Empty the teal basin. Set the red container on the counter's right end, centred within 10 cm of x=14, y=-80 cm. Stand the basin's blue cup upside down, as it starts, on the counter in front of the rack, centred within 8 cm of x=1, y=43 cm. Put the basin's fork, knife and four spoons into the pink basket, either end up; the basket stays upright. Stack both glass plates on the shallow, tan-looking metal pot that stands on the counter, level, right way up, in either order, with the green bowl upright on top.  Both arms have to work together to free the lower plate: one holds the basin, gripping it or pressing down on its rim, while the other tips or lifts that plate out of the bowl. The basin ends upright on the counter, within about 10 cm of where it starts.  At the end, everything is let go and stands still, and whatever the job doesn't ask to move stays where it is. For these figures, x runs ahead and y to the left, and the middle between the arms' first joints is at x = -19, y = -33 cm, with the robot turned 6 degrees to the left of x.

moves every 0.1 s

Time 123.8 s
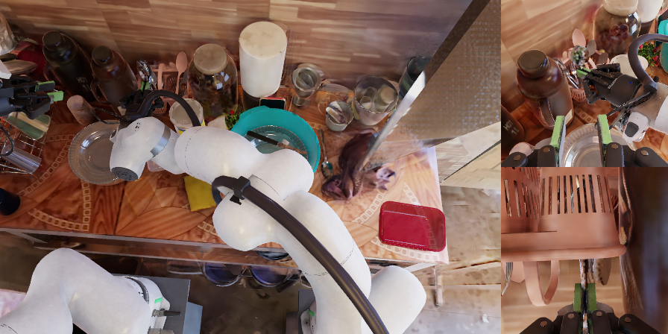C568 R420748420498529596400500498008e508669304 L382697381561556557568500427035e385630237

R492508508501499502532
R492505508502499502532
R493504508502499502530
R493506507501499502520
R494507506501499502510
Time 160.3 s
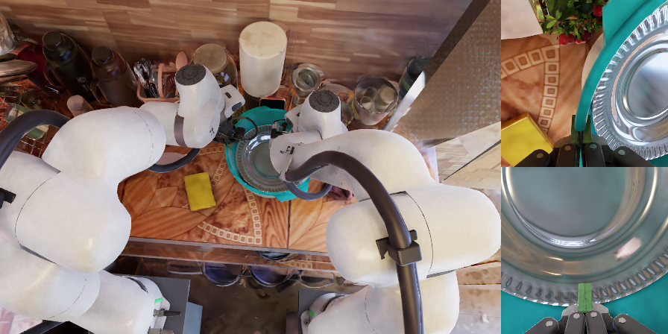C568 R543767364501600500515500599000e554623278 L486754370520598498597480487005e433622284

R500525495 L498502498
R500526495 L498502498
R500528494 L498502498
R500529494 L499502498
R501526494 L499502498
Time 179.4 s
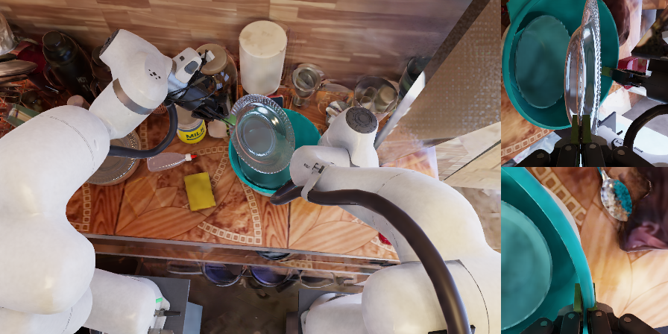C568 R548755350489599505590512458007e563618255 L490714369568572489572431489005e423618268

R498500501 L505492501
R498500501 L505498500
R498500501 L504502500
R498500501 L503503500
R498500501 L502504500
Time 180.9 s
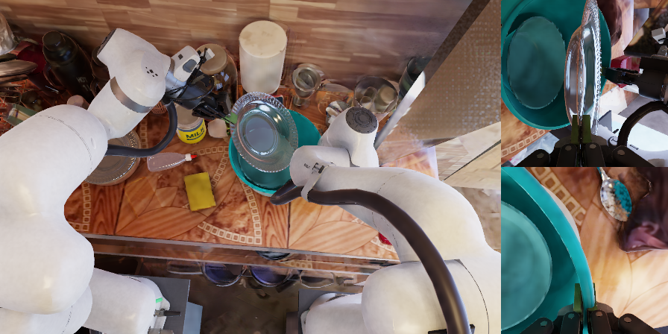C568 R548755350489599505590512458007e563618255 L491711368571570488568428487005e423618268

R498499501 L467498491499521500496
R498499501 L459498491499525501496
R498499501 L455498493498527501496
R498499501500500500522 L454499493498528501496
R498499501500500500522 L455499493498529501496
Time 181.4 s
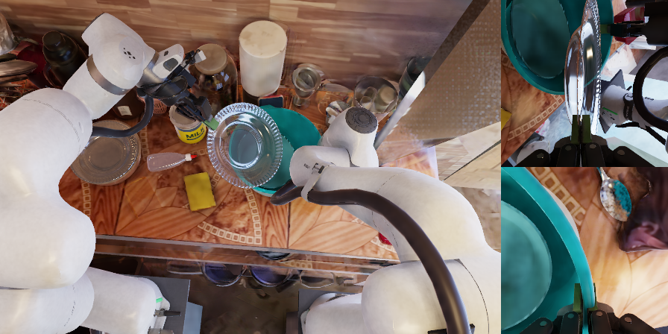C568 R548756349489599504590512458013e563618255 L478710363566568468560427467005e422619274

R498499501500500500522 L455500492498529501496
R498494505501501501511 L454499492497530502496
R500480507503501501500 L454499492497530502496
R502470507503501501500 L454499492497530502496
R503459504 L456500493497529502496
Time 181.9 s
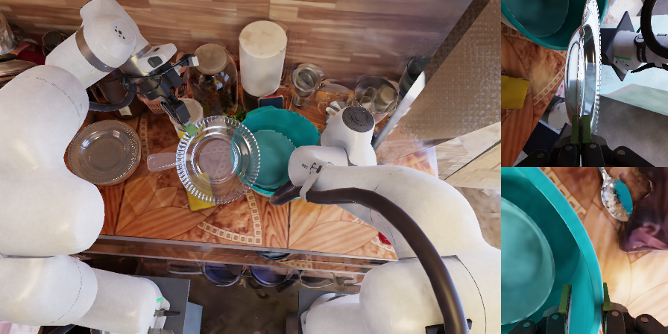C568 R548755350490599504590511459030e562618256 L464710358551568447544427448005e423621283

R504451498 L457500493497529502496
R496460503499498498500 L460501494497529502496
R486472509498495495500 L463502494497530503496
R476489516496493492500 L467503495497530503496
R471501520495492490500 L471503495497530504496
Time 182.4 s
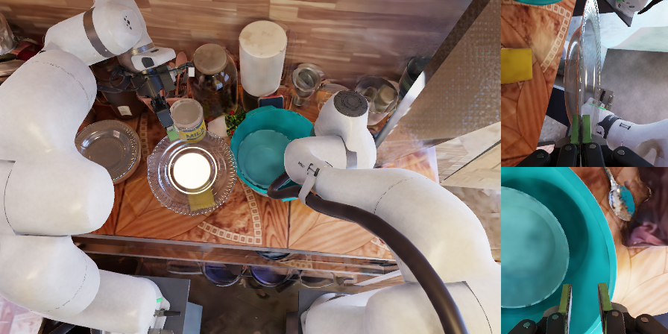C568 R543745353495600504593506463030e562618251 L453712355531568434522427435005e424624290

R469510524494491489500 L474503496497530504496
R469514527493491489500 L474503496497530504496
R473513525493493490500 L474503496497530504496
R478510523494494492500 L473502496497530505496
R488505517495497495500 L473501496497530505496
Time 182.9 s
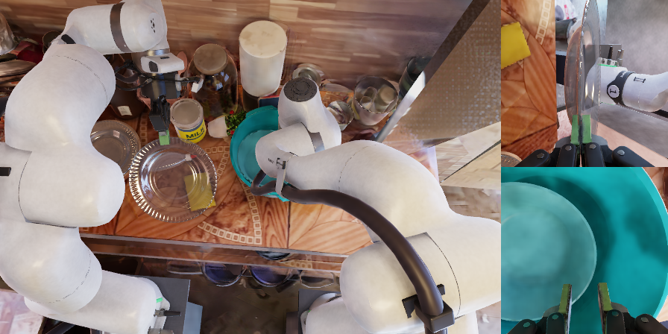C568 R532750360508600499596492474030e556619265 L447715353505569428499428431005e427625294

R495500511497499497500 L473500496498530505496
R501496506 L472500496498530505496
R502494503 L472500496498530505496
R502493501 L471501496498530505496
R502493500 L470503497498530505496
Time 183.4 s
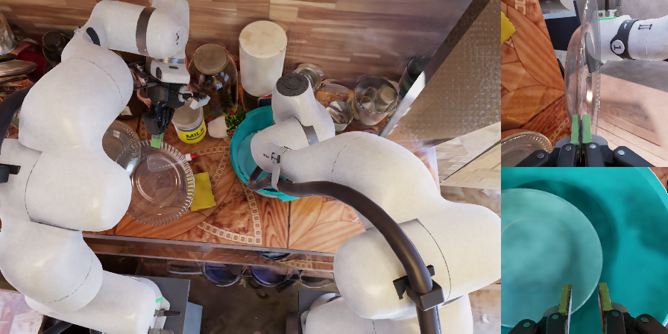C568 R531751362509600498596490474030e555620269 L441716352482569430477428435005e430626294

R502494500 L469505500499531505496
R502496500 L468506504500531505496
R502497499 L467507507500531505496
R502498499 L466506510500530505496
R501499499 L466506513500530505496
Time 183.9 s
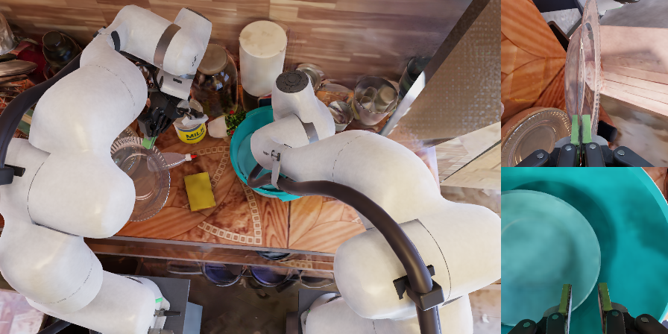C568 R531750362510599497596489474030e555620269 L433722355456568441455426449005e432625293

L466506516501531505496
L466506518501531505496
L467505518501532506496
L468504518501532506496
L468504518501532506496
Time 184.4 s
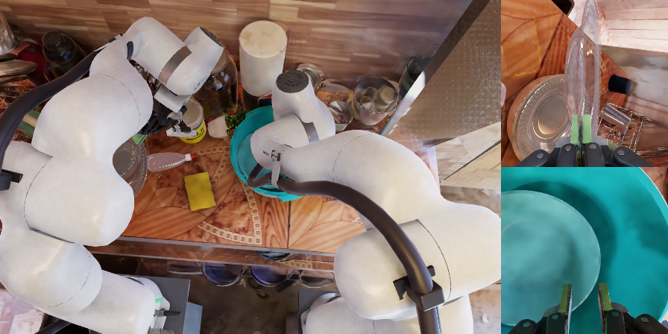C568 R531750362510599497596490474030e555620269 L424728362437567460442426467005e432624291

L469503518500532506496
L469503518500532506496
L470502518501531506496
L473501517501529505496
L476498514501524505496
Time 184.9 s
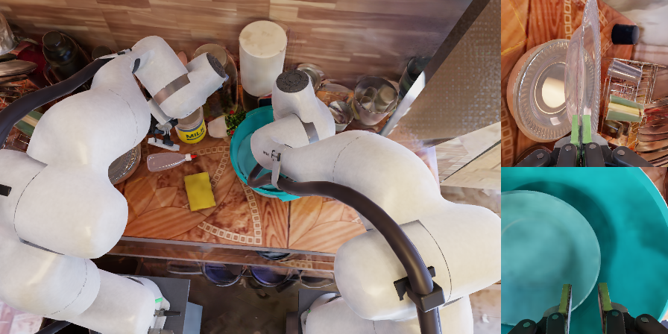C568 R531749362510599497596490474030e555620269 L416733368426565483436424488005e431623286

L478496512501521504496
L479494511501518504496
L481493511501516504496
L482493510501515504496
L484492509501513504496
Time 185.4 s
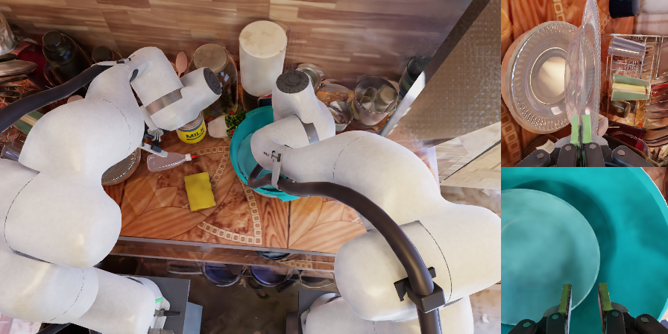C568 R531750362510599497596489474030e555620268 L412735371424565495435424498005e429621283

L484492509501513504496
L484492510501512504496
L485492510501511504496
L487491508501509504496
L490490506502507504496
